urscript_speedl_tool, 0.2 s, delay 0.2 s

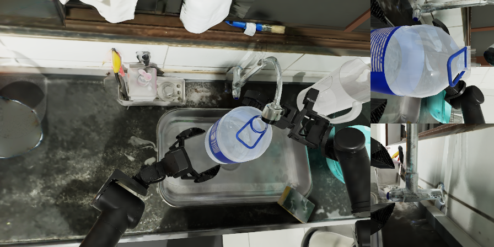R 357 767 306, -82 24 51, 27 96 -2, 55. L 242 776 137, 90 21 39, 40 1 -92, 105. Camera 865, 18 95 26, 98 -19 0

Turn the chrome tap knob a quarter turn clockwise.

speedl(in_tool([0.003, -0.095, -0.030, 0.00, 0.00, 0.00]), a=5) # right
rq_move(119) # right
speedl(in_tool([0.000, 0.000, 0.000, 0.00, 0.00, 0.00]), a=5) # left
rq_move(0) # left
